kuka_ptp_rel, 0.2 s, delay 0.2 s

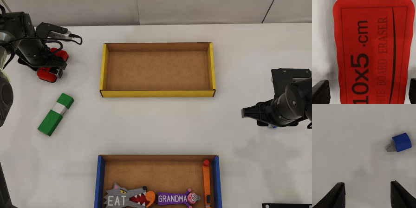R joints 11 82 -46 -7 47 16, 268 -271 128, 17 0 -99, -1 -100 0, 40. L joints 4 139 -108 -1 63 24, 469 337 20, 1 0 -100, -32 -95 -1, 75. Camera -9 -11 857, 40 2 -92, 0 -100 -2

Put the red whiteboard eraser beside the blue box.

R: GRIP(39.7)
L: PTP_REL {A1 0.05, A2 -0.02, A3 0.00, A4 0.13, A5 -0.11, A6 -0.39}
L: GRIP(75.8)
